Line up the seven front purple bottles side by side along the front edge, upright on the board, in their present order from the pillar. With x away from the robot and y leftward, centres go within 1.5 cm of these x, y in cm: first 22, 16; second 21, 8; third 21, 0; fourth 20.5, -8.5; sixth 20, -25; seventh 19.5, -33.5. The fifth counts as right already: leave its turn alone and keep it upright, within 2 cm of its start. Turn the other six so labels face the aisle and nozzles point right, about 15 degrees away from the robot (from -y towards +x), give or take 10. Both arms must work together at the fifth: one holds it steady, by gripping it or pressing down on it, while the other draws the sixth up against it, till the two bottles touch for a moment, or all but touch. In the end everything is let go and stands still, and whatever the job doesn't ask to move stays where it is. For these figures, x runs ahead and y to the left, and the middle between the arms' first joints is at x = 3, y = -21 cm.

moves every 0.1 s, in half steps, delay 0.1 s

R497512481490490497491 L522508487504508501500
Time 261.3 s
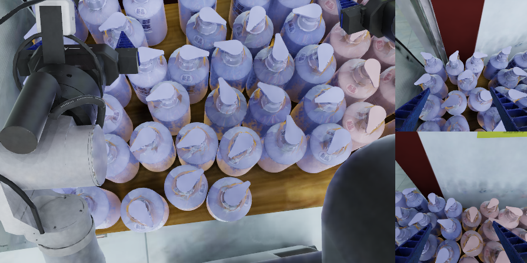C578 R565662347475559577595501530104e592658246 L456665328498560580600500502103e464659221

R493522463481482491491 L544516476506514501500
R495520461481486489485e553486526 L556524464506518499487e481492424
R489516462483490492489e557484526 L560522462506518499487e465484418
R487518462483490492494 L556524460504518501493
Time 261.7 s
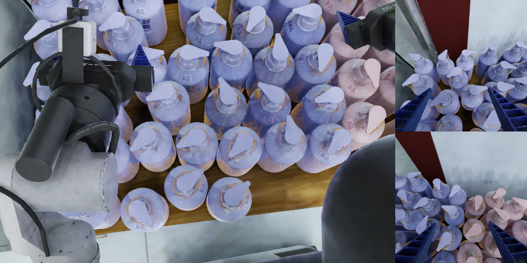C578 R564666341472568568593501538090e598656249 L463667325505556583600500494098e463659212

R483518461483494492490 L560518460506518499489
R481518461481498491490e522486531 L559518456506518499490e477476432
R477518460481498491495e529482537 L559518456504518499495e467470437
R489512476489496492500 L537512471502512498500
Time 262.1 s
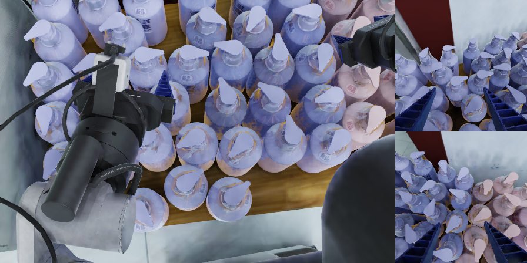C578 R561671331474579555591501541076e604653255 L477672315517551584598501480082e459654196

R486512474489500494492 L537510471502512498490
R483518465483506492492e553460550 L550510463504516499490
R477520460481502491500 L559514454504518499495
R489512478491500493500 L535508471502510498500
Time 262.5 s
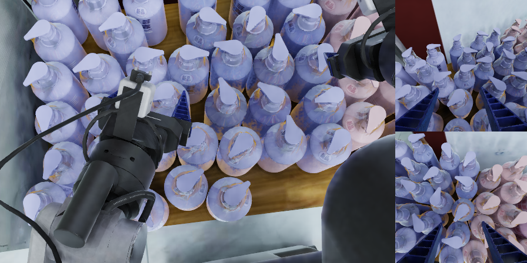C578 R558674324479586546592502539068e610648263 L486674308526548583595501470073e457650188

R487512476491502495494e526460544 L535508469500510498491
R483518465485506494494e527446563 L548508460502516498491
R481518465483506490500 L558512450502518498500
R487512480491504493500 L535508469500510500500
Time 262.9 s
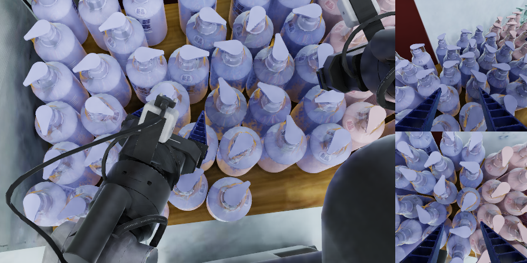C578 R555677319484591539594502535063e617639272 L493675302534547582592500462064e456646182

R489512480491504495495 L533508468498510500494
R484518467485508494495e494464544 L544508458502516500494e479476481
R481518463483508493500e485462548 L554514449500518498500e477472478
R489510480491504495500 L533510468498512500500
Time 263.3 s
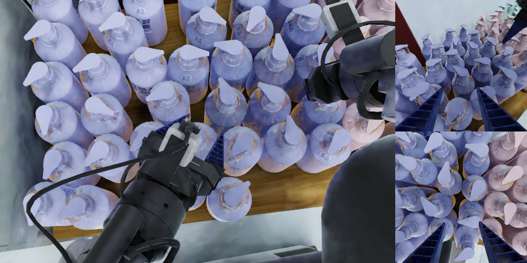C578 R551681311490595529596501529058e614633281 L503677293543546578587501452059e453642177

R487512480491504495500 L531512466498512500500
R481520467482508495500e475490523 L541516453498516502500
R477522460480510495500e474488525 L548524444496518501500
R489512480490506497500 L529514468498510500500
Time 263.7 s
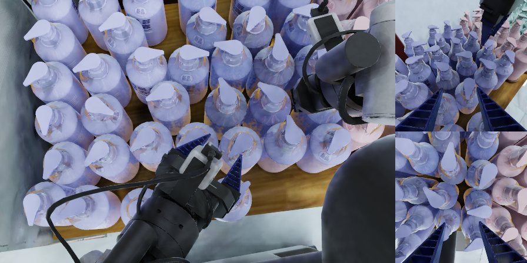C578 R548683306494598520597501525058e611631286 L510680286549547573583500444059e450639175

R489512480490502497500 L520518471496508501494
R487514476488504496500e487486518 L521524467495512505494
R486514474488504498500e491478523 L521526467495512505500
R492512485492504497500 L516520474495508503500
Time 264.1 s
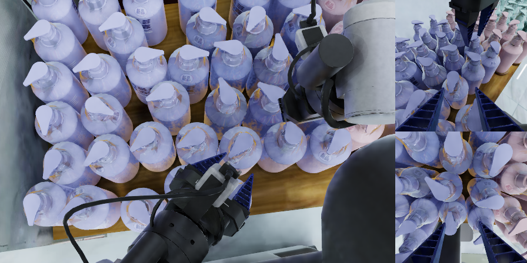C578 R545687300497599511598501521058e607629289 L516684278555550567577500437053e449637174

R492512485492504497495 L509518479495506503500
R492510483490502499495e494480515 L504520484495506503500
R494508485492500499500e499470520 L504518486497504504500
R499506496496500497500 L503512490
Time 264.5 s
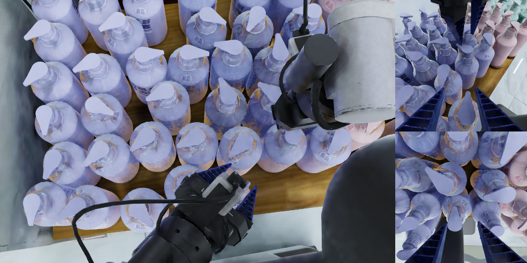C578 R543689296498600504598501519053e605626292 L518688275556553563575500433053e448636174

R497506492 L503510492498502502500
R495506491496502499500e496476516 L501510492
R494506489e497468520 L503510492498502502500
R498504498496500497500 L503512492497502504500
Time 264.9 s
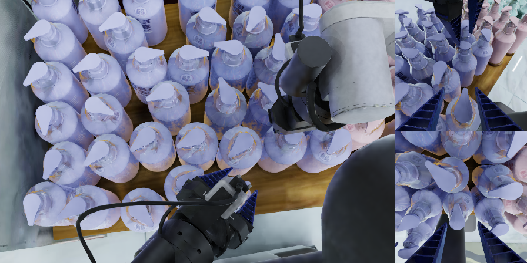C578 R542690294499600501598501518053e605623294 L518690273557554562574500433053e448636174

R499504494 L501508494
L501504496
Re499484508
Re499484508
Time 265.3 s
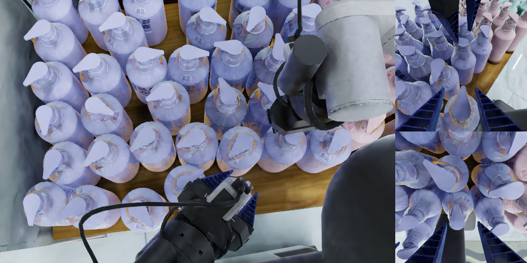C578 R542691294500600499598500518053e604621295 L519691272556555561573501432053e448636174

hold
hold
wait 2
R497510495 L497510493498502502500
R492520489 L492518487495504503500
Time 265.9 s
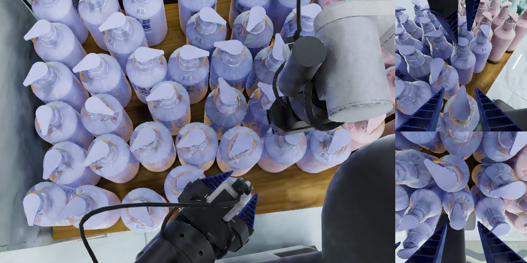C578 R542691294500600500598500518053e604619296 L519691272556556561573501432053e448636174

R490526484 L490522484495504503500
R494528487e491496505 L488524488495502503500
R497528493e495492505 L489526490493500505500
R502528500 L491526495495500505500
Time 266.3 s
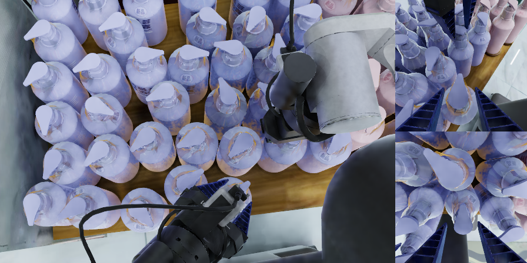C578 R540696291499600499598501518053e603620296 L517697268556560557572500430053e446635174

R502518500 L496514499
R501516496 L496514499497500504500
R498518500 L494516499
R500520498 L494516499498500502500
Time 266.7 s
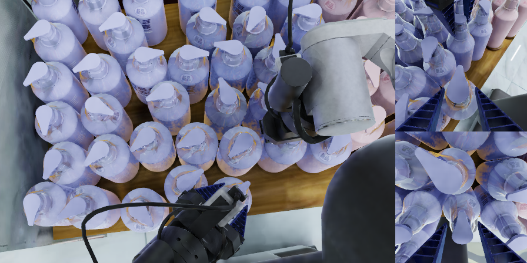C578 R540699292500600500598500518053e603621296 L515700267554563556572500430053e446636174

R500512498 L498508500
R501506496500500500460 L500502502498500502460
R498502498500500500460 L500500502498498500460
R498502498500500500462 L501496506500498498462
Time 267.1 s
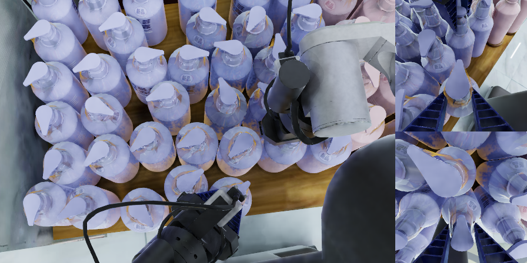C578 R541702292500600500598500518038e603622295 L515703267553565554571500430039e446636175

R498502498500498500466 L501496504502498498467
R498500498498498500466 L501496504502500500467
R498500498498500500466 L501496504500500500467
R498496498 L501496504
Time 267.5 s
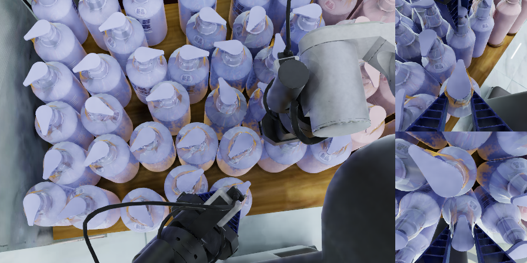C578 R540702292500600500598500518035e602622296 L515703267553565555572500430034e447636174

R499492496 L501498504
R500488498 L501498504
R498484502e499484508 L501498504
R495484505e499482510 L501498504
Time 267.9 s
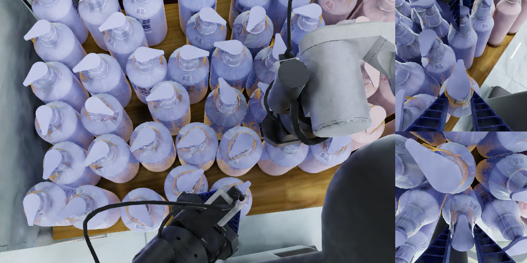C578 R541701291501600499598500517035e602621296 L515703267553565555572500430034e447636174

R495490503 L501498504
R496494499
R498496500
R498496500
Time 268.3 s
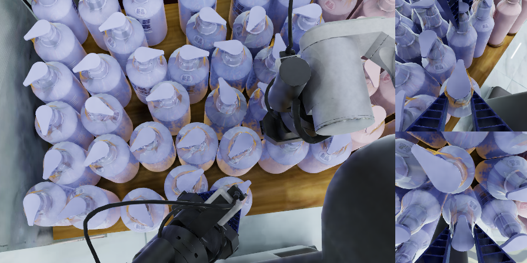C578 R541700291500600499598500517035e602619297 L515703267553565555572500430034e447637175

R498496502
R496496501
R496498501
R498498502
R498496502
R496496501
R496496501502534500490
R496496501502568500490
R496498499500576502490
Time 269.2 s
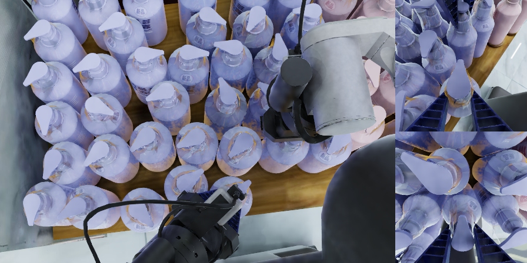C578 R541699291501600499600499506035e603620296 L515703267553565555572500430034e447637175

R498498500500578502490
R495496489502560500490
R491496477502540502490
R486496460500534502490
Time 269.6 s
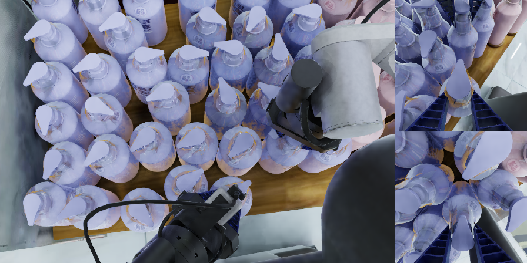C578 R541700290501600500587499450035e605624293 L515703267553565555572500430034e447637175

R484496455500536502490
R481496451500536502490
R482496453500532502490e488510498
R488498468500518502490e491494507
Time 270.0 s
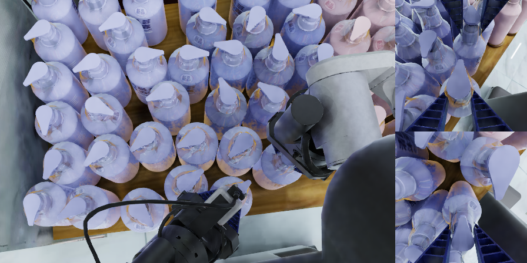C578 R538699282501600500571500429035e605629290 L515703267553565555572500430034e447637175

R489496478502514502490
R489496480502518500490
R488496474500516502490
R491498478500514502490e491494509
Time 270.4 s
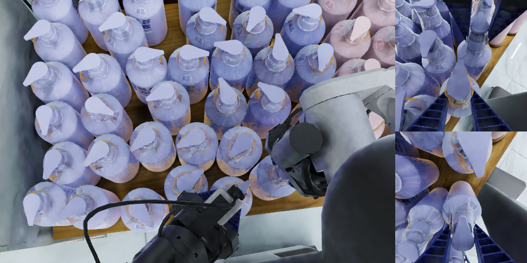C578 R536699275500600500558500418035e602629291 L515703267553565555572500430034e447637175

R494498489500506500490e492482517
R495496493500506500490
R493498493502512502490
R492498489502512502490
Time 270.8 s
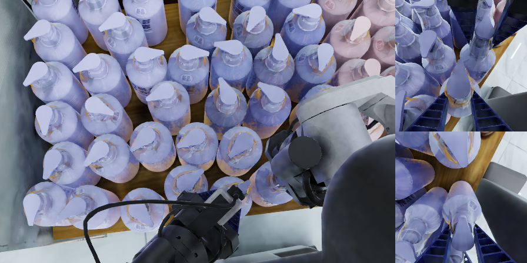C578 R535699273500600500551500414035e601628292 L515703267553565555572500430034e447637175

R492498485500512502490e491492509
R492496485500514500490e490486513
R495496493500508500490
R496496497
